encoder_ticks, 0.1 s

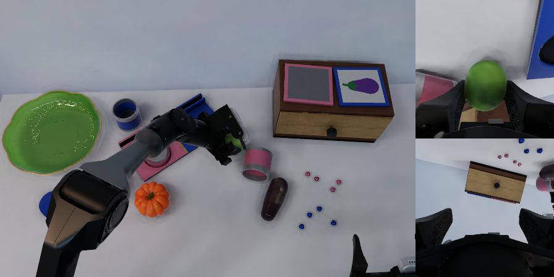R joints -2 1 2 -4 19 -8, 176 -311 163, 96 -7 -28, 0 98 -22, 100. L joints -26 136 -100 -49 36 75, 457 -43 33, 23 -59 -77, 93 37 -1, 48. Camera 3 2 855, 49 1 -87, -1 -100 -2
2020,2059,2073,2006,2262,1955,100,1748,3597,907,1493,2454,2904,48

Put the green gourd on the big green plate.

2020,2059,2073,2006,2262,1955,100,1769,3558,884,1521,2512,2856,35
